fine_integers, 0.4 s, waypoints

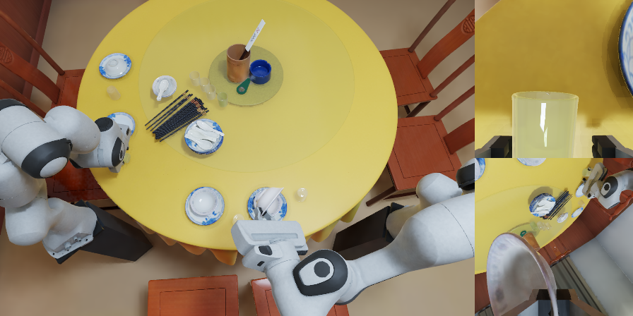R -47 -57 471, 91 29 -29, -10 84 53, 4. L 301 520 34, -1 9 -100, 99 -12 -2, 61. Camera -225 -5 1264, 39 2 -92, 1 -100 -1
-4666,-5676,47140,2644,18980,6150,401,30102,52021,3383,-22970,-20391,-833,6101

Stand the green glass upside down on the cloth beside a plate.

-5474,-6930,50487,3010,18091,8276,0,29648,51788,3516,-21947,-19673,-3027,6191
